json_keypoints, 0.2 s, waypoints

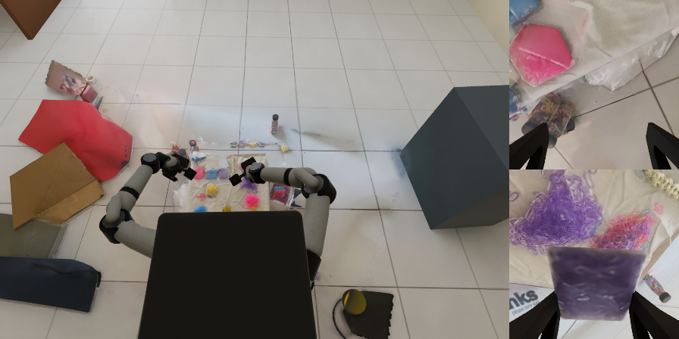R 499 -22 320, 41 2 -91, 78 51 36, 48. L 489 310 331, 13 -8 -99, -85 51 -15, 68. Camera -154 -15 1420, 52 -1 -85, -1 -100 1
{"right": {"points": [450.4, -24.2, 429.7, 472.5, -39.2, 307.9, 525.6, -4.7, 332.2]}, "left": {"points": [473.3, 319.5, 450.0, 451.5, 332.8, 324.7, 526.2, 287.9, 337.9]}}

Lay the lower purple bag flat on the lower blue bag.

{"right": {"points": [447.9, -59.5, 431.9, 470.8, -60.9, 310.7, 521.9, -50.8, 333.6]}, "left": {"points": [477.1, 307.8, 449.5, 454.0, 321.5, 324.4, 530.9, 279.2, 337.0]}}
